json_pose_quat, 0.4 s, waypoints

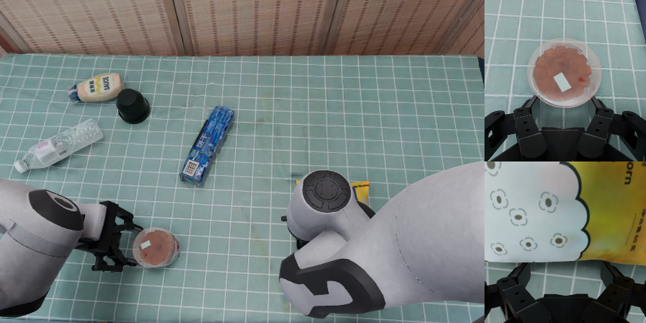R 297 -133 19, -1 0 -100, -100 -10 1, 85. L 261 236 36, -9 -49 -87, -100 4 8, 60. Camera 141 -27 850, 37 3 -93, 2 -100 -3
{"right": {"position": [0.297, -0.133, 0.019], "rotation": [0.001, 0.741, -0.672, -0.003], "gripper": 0.085}, "left": {"position": [0.261, 0.236, 0.036], "rotation": [0.210, 0.676, -0.691, 0.149], "gripper": 0.060}}

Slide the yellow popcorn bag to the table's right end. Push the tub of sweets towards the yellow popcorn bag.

{"right": {"position": [0.301, -0.207, 0.019], "rotation": [-0.003, 0.753, -0.658, 0.001]}, "left": {"position": [0.282, 0.182, 0.031], "rotation": [0.200, 0.700, -0.669, 0.151]}}
